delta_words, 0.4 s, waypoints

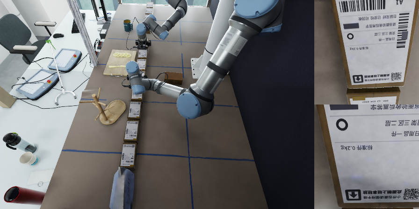R -113 961 1352, 2 87 49, -100 0 4, 79. L -132 922 864, 2 88 48, -100 0 4, 87. Camera 1003, 1 82 57, 100 -1 0

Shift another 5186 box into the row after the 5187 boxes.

R down 1 tipaway 0 open 9 L right 0 tipaway 0 open 1
